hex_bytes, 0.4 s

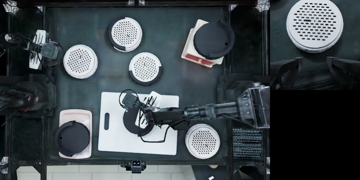R 36 830 -48, -15 98 10, -48 1 -88, 19. L -348 791 171, 40 91 -8, -21 1 -98, 49. Camera 867, -1 100 3, 100 1 0

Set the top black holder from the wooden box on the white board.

7FB8027FF7FE8027F9FFF800800800800800800300
